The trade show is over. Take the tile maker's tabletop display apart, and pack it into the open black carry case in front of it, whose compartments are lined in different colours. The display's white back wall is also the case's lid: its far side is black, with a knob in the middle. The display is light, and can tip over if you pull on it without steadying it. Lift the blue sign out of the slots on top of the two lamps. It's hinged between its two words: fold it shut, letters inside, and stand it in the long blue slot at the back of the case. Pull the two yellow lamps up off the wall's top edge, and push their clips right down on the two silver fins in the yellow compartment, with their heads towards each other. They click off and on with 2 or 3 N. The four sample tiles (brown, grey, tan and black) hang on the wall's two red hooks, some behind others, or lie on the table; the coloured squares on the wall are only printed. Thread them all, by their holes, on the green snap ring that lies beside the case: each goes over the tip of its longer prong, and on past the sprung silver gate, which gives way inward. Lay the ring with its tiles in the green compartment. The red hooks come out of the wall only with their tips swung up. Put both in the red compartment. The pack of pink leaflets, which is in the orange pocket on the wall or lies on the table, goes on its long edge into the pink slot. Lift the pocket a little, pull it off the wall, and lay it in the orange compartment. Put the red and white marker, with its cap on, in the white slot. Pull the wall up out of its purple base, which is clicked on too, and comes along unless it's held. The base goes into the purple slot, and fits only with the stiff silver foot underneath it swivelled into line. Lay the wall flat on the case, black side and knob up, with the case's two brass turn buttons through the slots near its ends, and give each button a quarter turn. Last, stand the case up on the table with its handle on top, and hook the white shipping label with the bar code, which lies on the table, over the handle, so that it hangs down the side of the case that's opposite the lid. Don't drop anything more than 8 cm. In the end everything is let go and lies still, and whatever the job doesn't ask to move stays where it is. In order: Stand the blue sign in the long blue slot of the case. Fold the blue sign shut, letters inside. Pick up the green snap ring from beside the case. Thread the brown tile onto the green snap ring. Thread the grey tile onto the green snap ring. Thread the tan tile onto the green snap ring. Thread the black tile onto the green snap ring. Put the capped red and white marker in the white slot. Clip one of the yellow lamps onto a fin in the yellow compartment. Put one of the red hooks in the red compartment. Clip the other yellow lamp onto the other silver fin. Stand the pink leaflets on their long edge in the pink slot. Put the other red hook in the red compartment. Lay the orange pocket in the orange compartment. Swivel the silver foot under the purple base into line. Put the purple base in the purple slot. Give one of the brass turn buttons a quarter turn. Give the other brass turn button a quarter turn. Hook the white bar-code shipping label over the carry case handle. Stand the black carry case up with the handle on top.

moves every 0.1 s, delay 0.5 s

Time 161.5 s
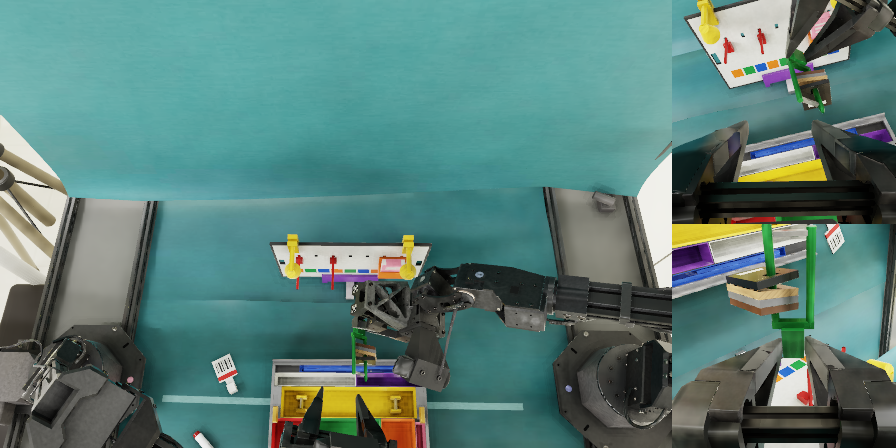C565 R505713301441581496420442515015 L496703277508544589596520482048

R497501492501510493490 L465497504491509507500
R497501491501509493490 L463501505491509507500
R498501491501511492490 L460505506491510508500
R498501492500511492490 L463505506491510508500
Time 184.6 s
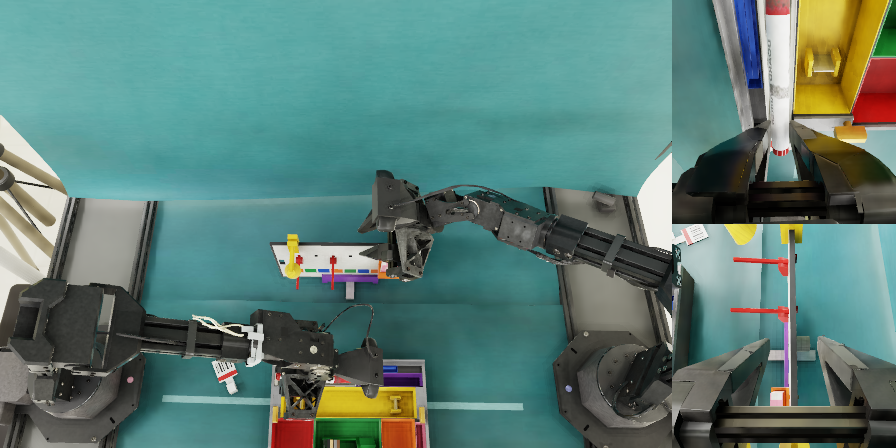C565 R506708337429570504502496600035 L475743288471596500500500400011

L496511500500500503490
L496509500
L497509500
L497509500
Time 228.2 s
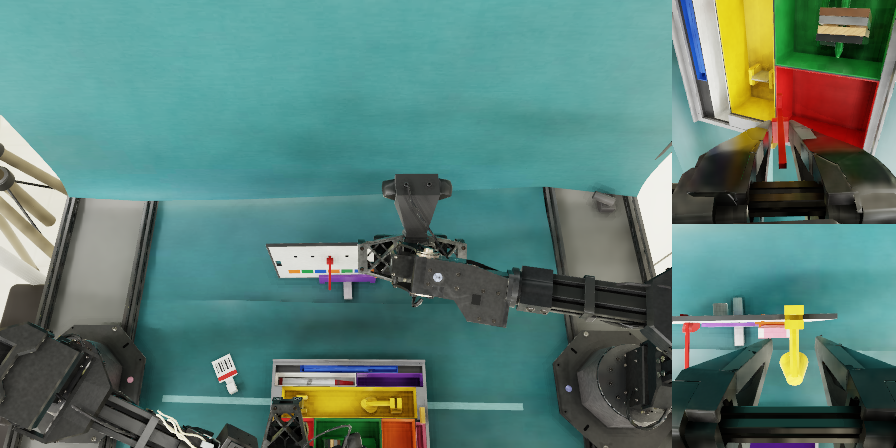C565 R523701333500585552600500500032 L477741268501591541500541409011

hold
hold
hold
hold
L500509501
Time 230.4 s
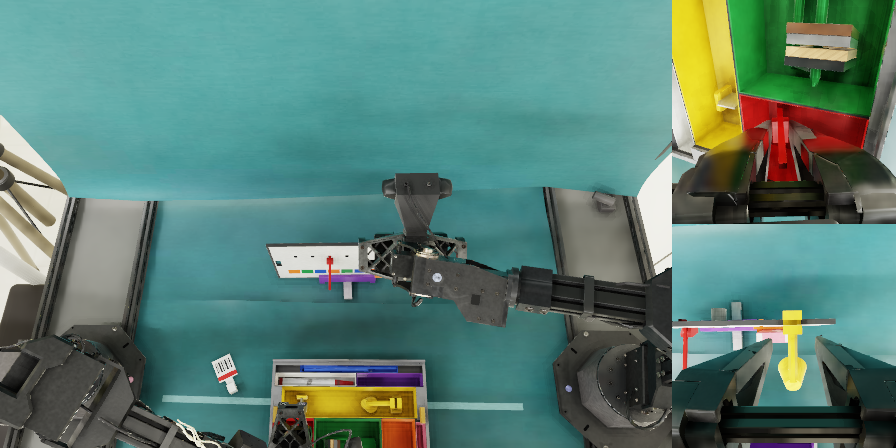C565 R523701334501584554600500499032 L478754267502591541499541409011

L495503503
L497502502
L498501502
L499501501
hold
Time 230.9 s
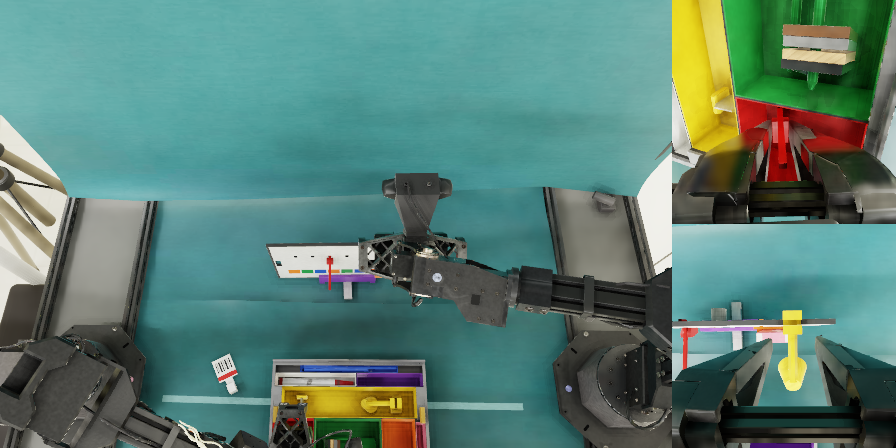C565 R523701334501584554600500499032 L478755267502591541499541409011

hold
hold
hold
L500500501500500500514
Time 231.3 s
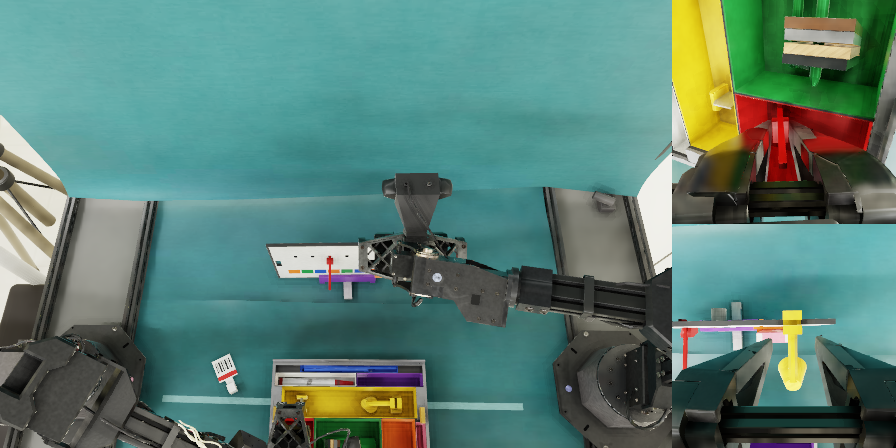C565 R523701334501584554600500499032 L477756268501591541499541409011

L500500501500500500511
L500500501500500500508
hold
hold
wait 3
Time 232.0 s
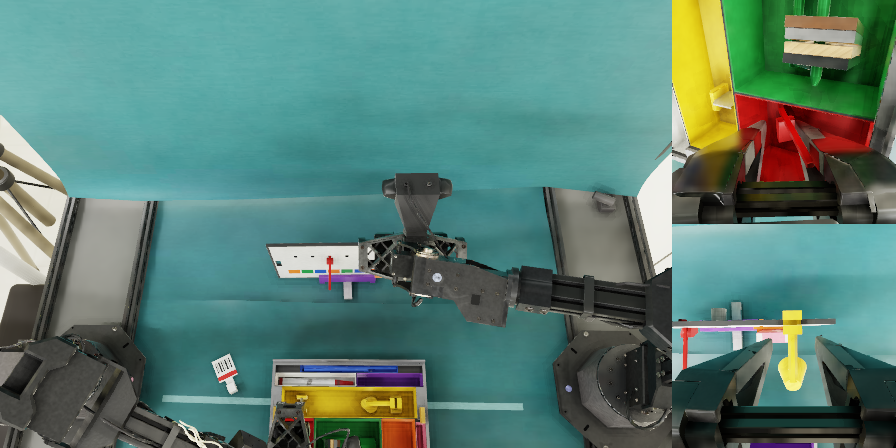C565 R523701334501584554600500499032 L477756268501591541499541409020

L500487494
L500474488
L502462482
L504455476498501498500
L500450488494498496520
L496445500490494494520
L493443516487490493511
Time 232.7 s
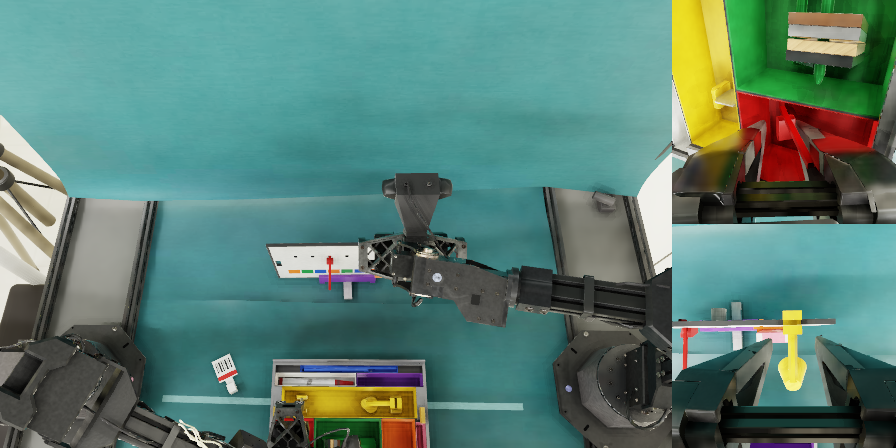C565 R523701334501584554600500499032 L476754268498590543500543410020

L490445528485486493500
L488447533484485493500
L487447533483485493500
L487447532483486493500
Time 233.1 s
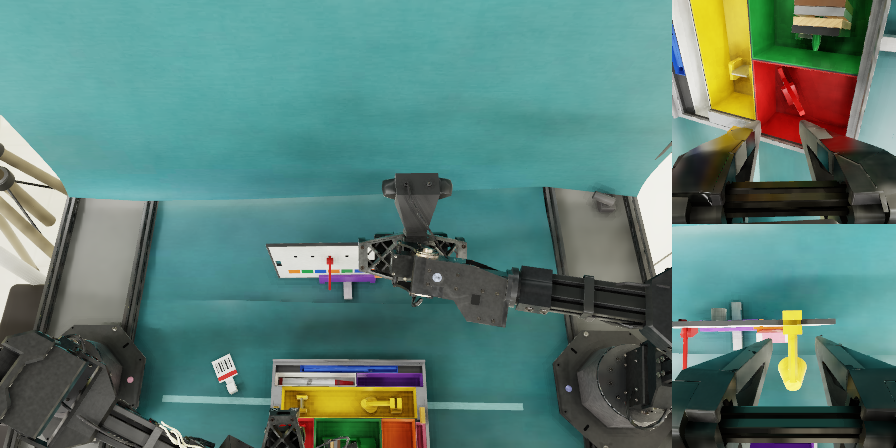C565 R523701334501584554600500499032 L476739264500592538503538408039

L487448532483486493500
L488451532484486493500
L490451531484486493500
L497458530483486492500
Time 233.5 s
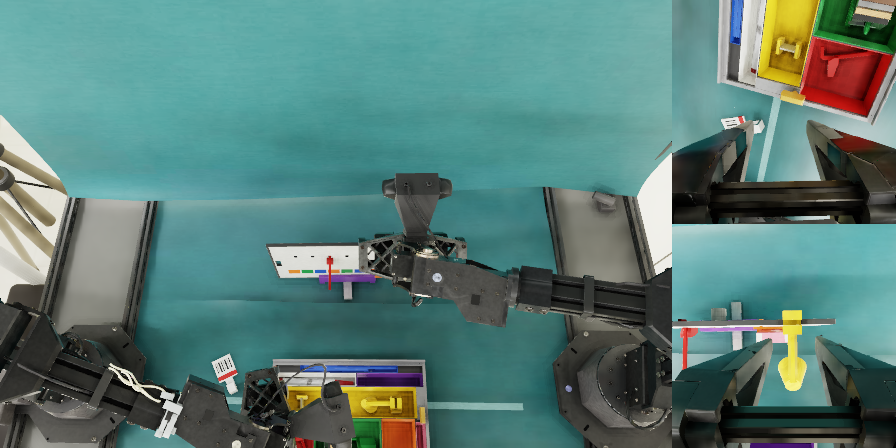C565 R523701334501584554600500499032 L472721275502598521522520405040

L503464530483486491500
L509475531484487491500
L513481531484487492500
L517488531484487492500
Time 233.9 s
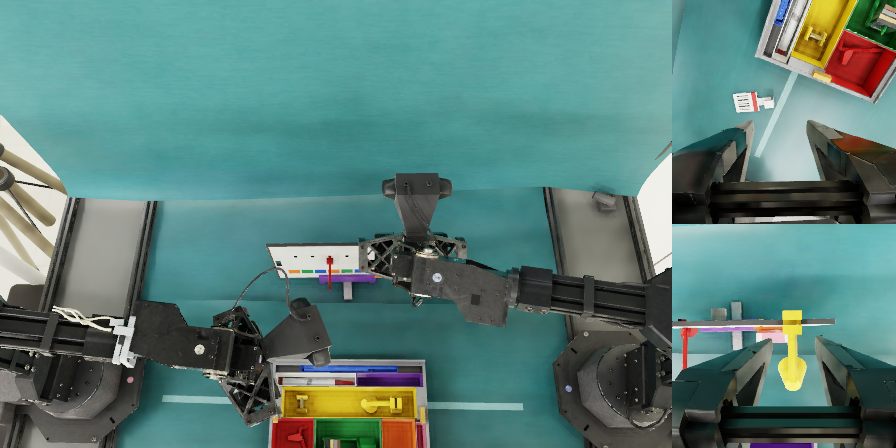C565 R523701334501584554600500499032 L466704288506600504541501409040

L520495531483486492500
L523499531483486492500
L524499532484486491500
L525499533484487491500
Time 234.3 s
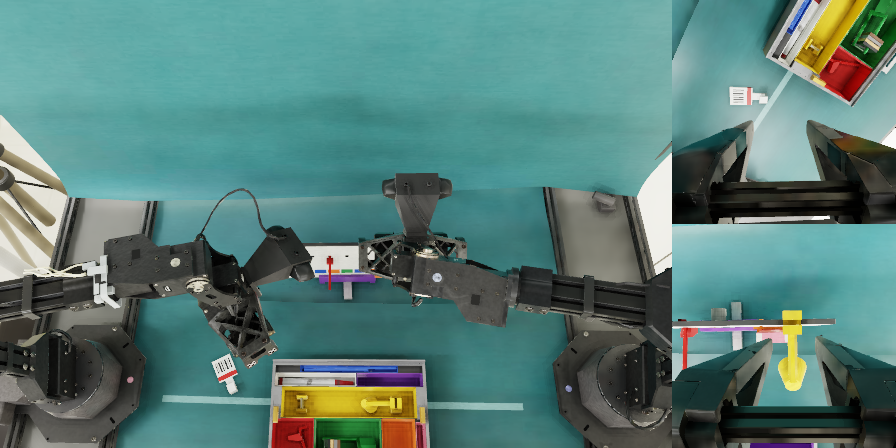C565 R523701334501584554600500499032 L466696300516598487556480419040

L525499533484487491500
L525498534484486491500
L524498534484486491500
L524497534484486491500
